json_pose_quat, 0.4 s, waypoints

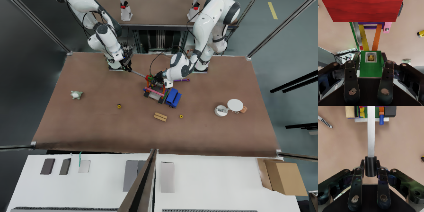R 276 -256 281, 7 21 -98, 91 -42 -2, 24. L 380 -37 283, -28 -61 -74, 91 -41 -1, 40. Camera 877 25 1053, -31 0 -95, -2 100 0
{"right": {"position": [0.276, -0.256, 0.281], "rotation": [0.070, -0.839, -0.532, -0.087], "gripper": 0.024}, "left": {"position": [0.380, -0.037, 0.283], "rotation": [0.192, 0.784, 0.506, -0.303], "gripper": 0.040}}

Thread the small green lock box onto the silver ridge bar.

{"right": {"position": [0.285, -0.240, 0.284], "rotation": [0.078, -0.837, -0.535, -0.089], "gripper": 0.000}, "left": {"rotation": [0.194, 0.785, 0.506, -0.299], "gripper": 0.000}}
